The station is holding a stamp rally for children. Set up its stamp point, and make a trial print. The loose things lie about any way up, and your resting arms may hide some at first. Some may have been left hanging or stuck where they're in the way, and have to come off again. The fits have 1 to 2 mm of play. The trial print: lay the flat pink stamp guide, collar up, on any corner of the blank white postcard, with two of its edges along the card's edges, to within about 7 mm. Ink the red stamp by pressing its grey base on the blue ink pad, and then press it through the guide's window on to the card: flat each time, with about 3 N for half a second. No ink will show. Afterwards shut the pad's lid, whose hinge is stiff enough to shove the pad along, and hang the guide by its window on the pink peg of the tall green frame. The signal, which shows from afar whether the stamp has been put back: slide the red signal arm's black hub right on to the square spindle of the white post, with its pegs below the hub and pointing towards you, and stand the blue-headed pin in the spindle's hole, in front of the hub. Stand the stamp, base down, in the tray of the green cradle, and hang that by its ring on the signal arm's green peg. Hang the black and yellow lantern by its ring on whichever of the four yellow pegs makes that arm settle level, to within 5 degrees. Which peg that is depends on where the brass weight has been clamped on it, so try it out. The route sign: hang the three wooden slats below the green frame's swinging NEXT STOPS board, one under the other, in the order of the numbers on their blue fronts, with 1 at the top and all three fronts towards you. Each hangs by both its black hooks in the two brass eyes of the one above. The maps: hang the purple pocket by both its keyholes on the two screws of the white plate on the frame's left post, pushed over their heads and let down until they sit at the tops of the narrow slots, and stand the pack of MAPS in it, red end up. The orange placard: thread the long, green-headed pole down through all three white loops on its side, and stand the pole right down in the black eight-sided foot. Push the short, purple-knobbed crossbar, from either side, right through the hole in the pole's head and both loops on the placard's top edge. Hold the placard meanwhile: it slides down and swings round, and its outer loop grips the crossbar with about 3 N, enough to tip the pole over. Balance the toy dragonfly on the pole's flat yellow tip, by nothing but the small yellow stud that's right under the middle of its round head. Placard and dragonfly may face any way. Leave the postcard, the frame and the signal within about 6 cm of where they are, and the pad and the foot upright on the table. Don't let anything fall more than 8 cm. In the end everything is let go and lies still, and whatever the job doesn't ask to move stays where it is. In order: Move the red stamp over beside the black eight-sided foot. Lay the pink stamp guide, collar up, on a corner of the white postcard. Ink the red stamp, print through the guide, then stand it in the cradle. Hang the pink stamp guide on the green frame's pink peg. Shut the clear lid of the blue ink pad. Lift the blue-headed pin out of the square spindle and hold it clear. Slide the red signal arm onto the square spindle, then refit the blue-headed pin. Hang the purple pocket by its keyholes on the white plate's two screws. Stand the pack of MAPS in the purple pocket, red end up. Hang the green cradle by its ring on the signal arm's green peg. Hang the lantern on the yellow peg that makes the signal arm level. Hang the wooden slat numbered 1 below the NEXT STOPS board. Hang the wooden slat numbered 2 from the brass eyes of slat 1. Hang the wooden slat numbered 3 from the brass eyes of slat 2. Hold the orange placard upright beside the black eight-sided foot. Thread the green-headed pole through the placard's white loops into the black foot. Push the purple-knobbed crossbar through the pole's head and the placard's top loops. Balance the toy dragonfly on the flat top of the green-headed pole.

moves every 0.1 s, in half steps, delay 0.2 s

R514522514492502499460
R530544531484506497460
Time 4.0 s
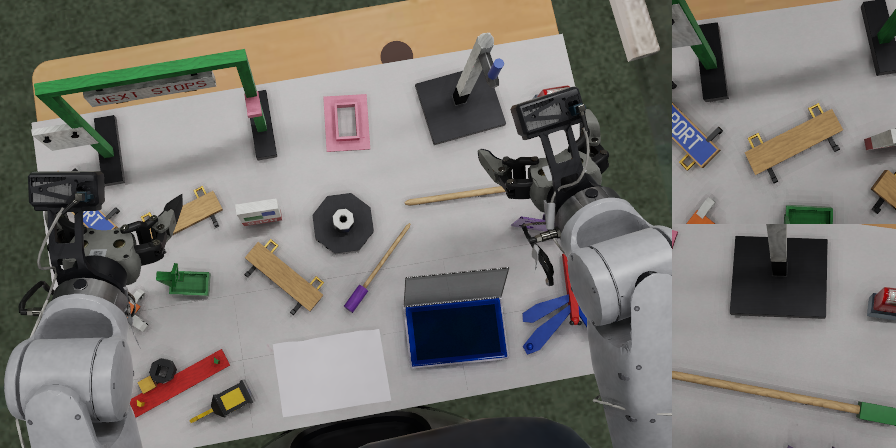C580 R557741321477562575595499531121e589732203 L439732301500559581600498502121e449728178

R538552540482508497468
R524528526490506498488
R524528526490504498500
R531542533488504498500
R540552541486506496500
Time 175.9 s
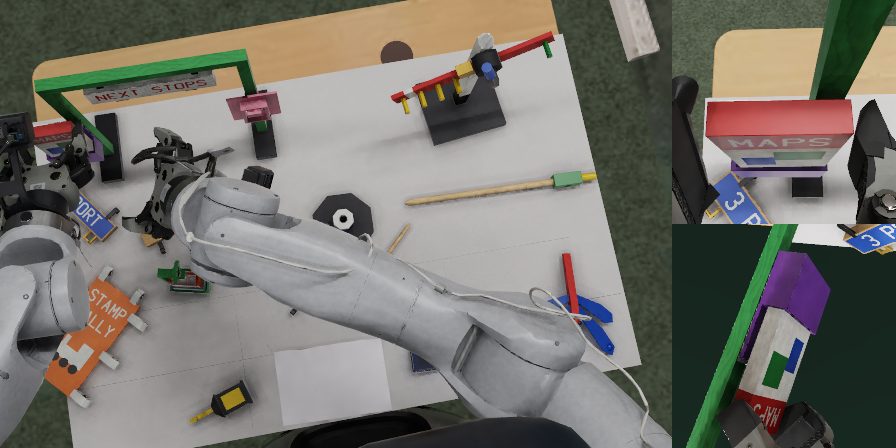C580 R439759311448574542474533409115e545708252 L412746324485549586599501516060e394692198

L492492501
L492494501
L492494501
L492494501
L494494501
L498496502
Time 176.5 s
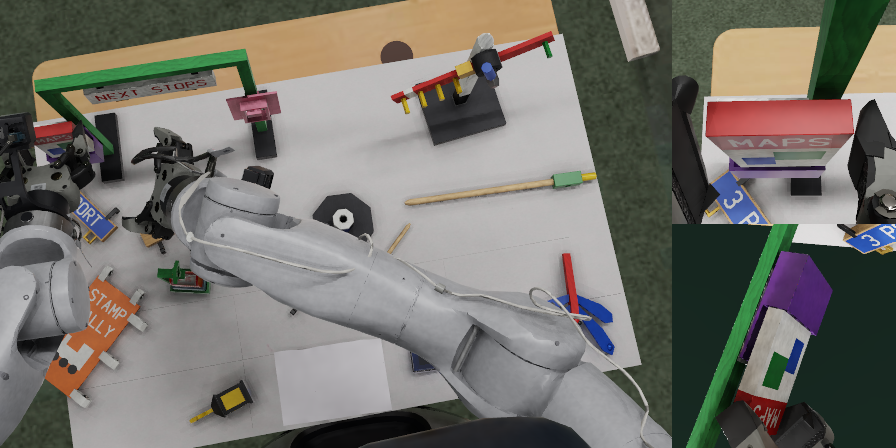C580 R439759311448574542474533409115e545708252 L412746323485549586599501516060e394691198

L498496502
L498496502
hold
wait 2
L502496490516502499490
L501492482533504497490
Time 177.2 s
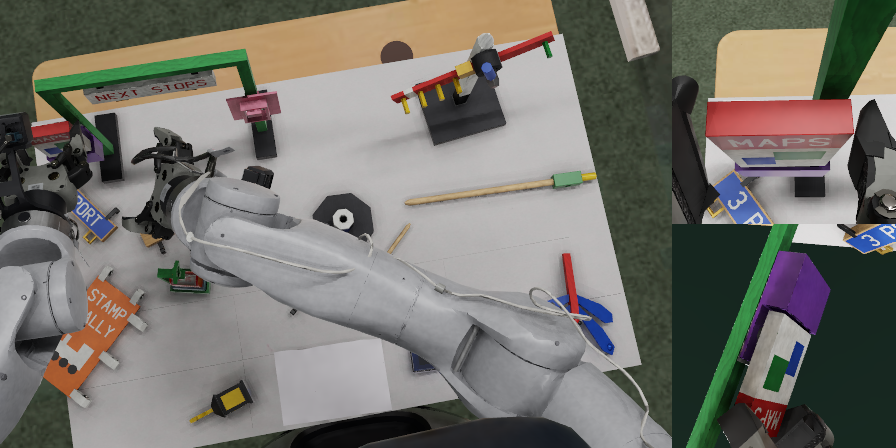C580 R439759311448574542474533409115e545708252 L412745323485549586599501516060e394691198

L499504469535504497490
L497504469533502497490
L497516479516500499490
L501526492
L510516502
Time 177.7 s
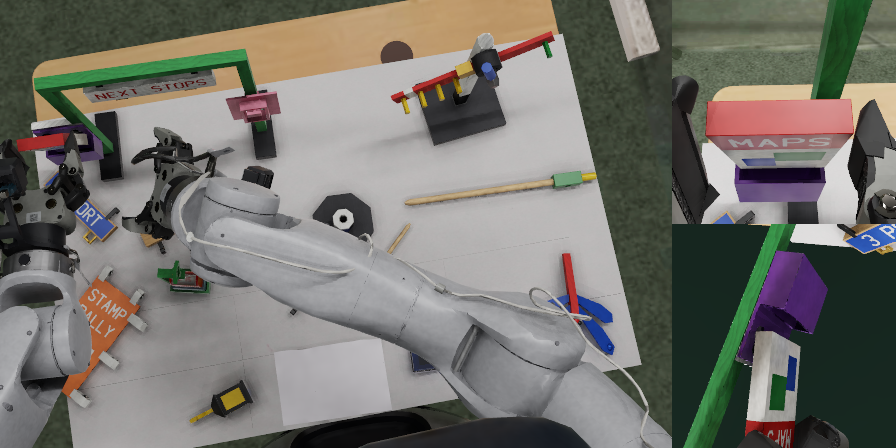C580 R439759311448574542474533409115e545708252 L411743319488524596599496513060e394694190

L510512502
L510510502
L508510499
L507508497
L505506495
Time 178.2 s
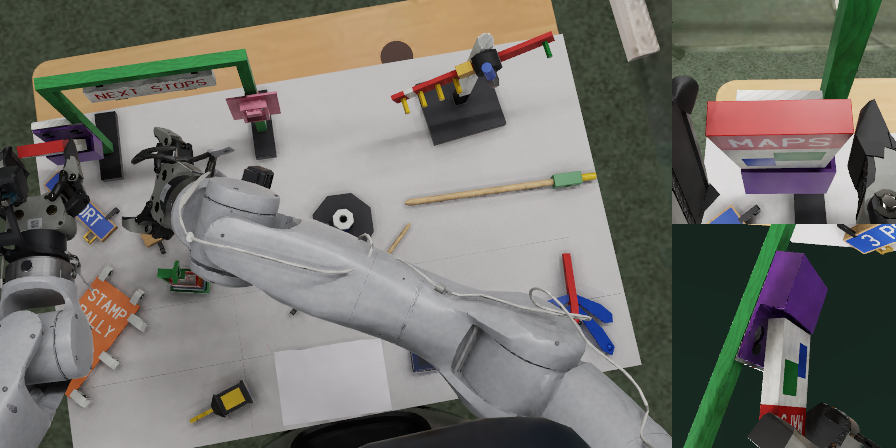C580 R439759311448574542474533409115e545708252 L410745318487523596599496514060e395695190

L504506501492500499490
L505506509484500499490
L502506511480500501490
L504504511482500501490
L504506511482500501490
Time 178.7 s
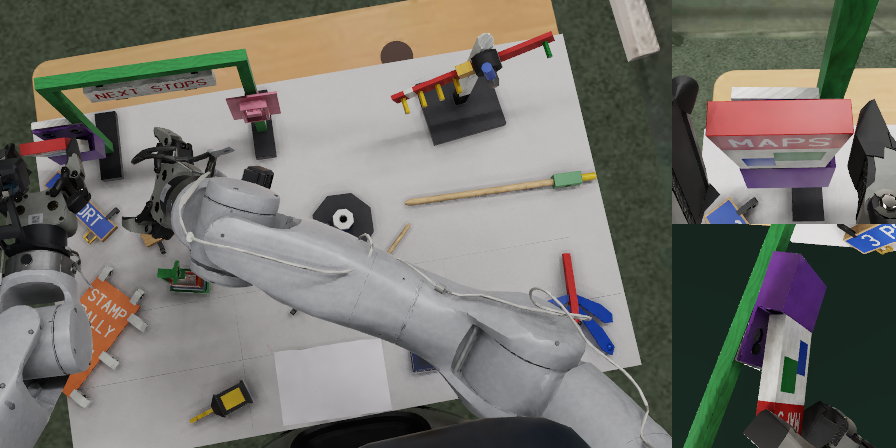C580 R439759311448574542474533409115e545708252 L411746319488529595599497514060e395694191

L504506511480500501490
L503506507488500500490
L503506507488500500490
L503508509484500501490
L503506507488500502490
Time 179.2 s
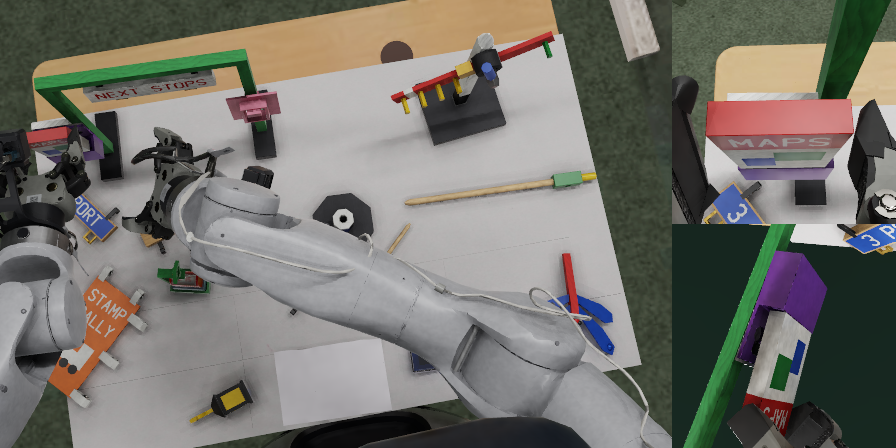C580 R439759311448574542474533409115e545708252 L411746322487541590599500515059e394692195

L506510503
L508514503e510518502
L510514502e510518500
L510512500
L511512498
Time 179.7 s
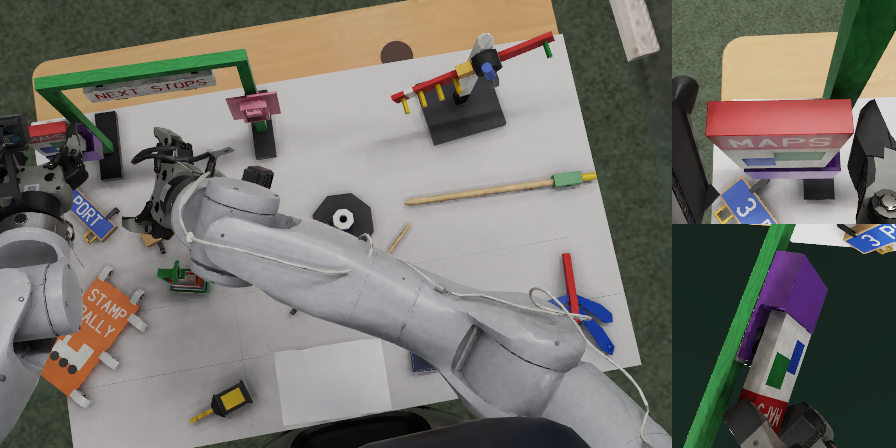C580 R439759311448574542474533409115e545708252 L410746324486547587599503515059e394692197

L511512498
L511512498
L511512498
L509510497
L505510497
L505510497
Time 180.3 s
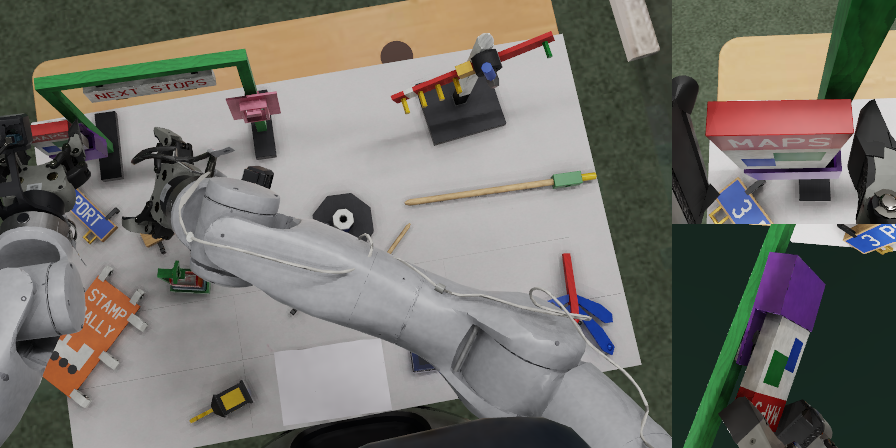C580 R439759311448574542474533409115e545708252 L411746324486547587599502515059e395693197

L505508497
L505508497
L505510497
L505510497
L505508497
L505508497
L505510497
L505510497
L502500498
L500492500500500500490
L500488500
L498486500
L494486501
L492488501
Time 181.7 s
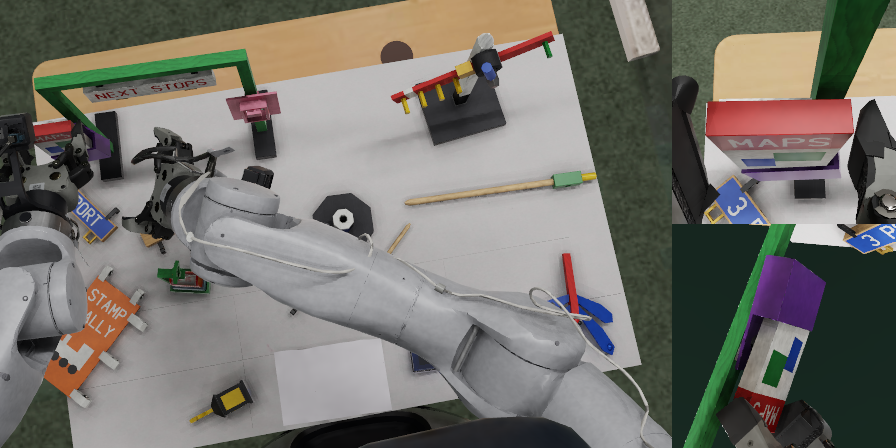C580 R439759311448574542474533409115e545708252 L412746324486548587599502514059e395693197

L492490501
L491490503
L491490503
L491490503
L494492501
L496494501
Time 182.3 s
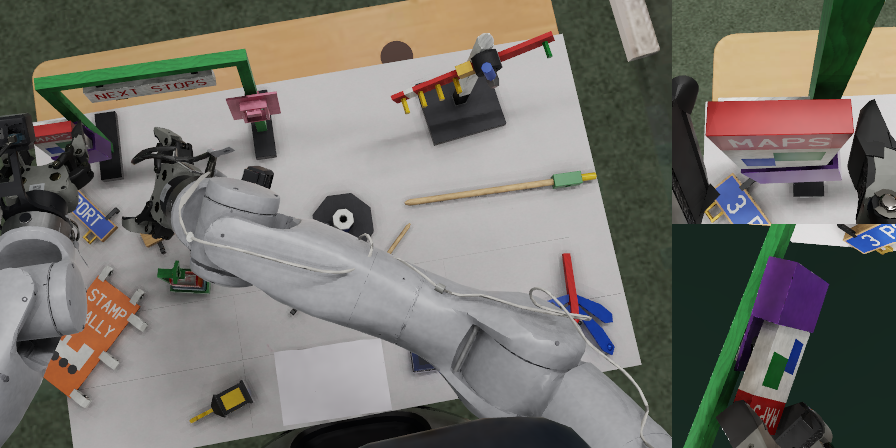C580 R439759311448574542474533409115e545708252 L412746324486548587599502514059e394693197

L498496502
hold
hold
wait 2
L499498492517502497490
L501496484531502495490
